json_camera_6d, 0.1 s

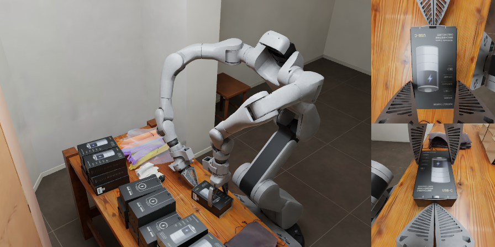R 52 320 1866, 46 89 6, -70 40 -58, 0. L 156 359 1765, 0 83 56, 71 -40 58, 102. Base. Head 0 49. Camera 1353, 0 -83 -56
{"right": {"position": [0.052, 0.320, 1.866], "rotation": [0.544, -0.223, -0.809, -0.704, 0.404, -0.584], "gripper": 0.000}, "left": {"position": [0.156, 0.359, 1.765], "rotation": [-0.706, -0.397, 0.587, 0.708, -0.399, 0.582], "gripper": 0.102}, "base": [0.000, 0.000, 0.000], "head": [0.000, 0.860]}

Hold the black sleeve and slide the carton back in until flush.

{"right": {"position": [0.054, 0.322, 1.864], "rotation": [0.543, -0.222, -0.810, -0.704, 0.406, -0.583], "gripper": 0.000}, "left": {"position": [0.156, 0.359, 1.765], "rotation": [-0.706, -0.396, 0.587, 0.708, -0.400, 0.582], "gripper": 0.099}, "base": [0.000, 0.000, 0.000], "head": [0.000, 0.858]}
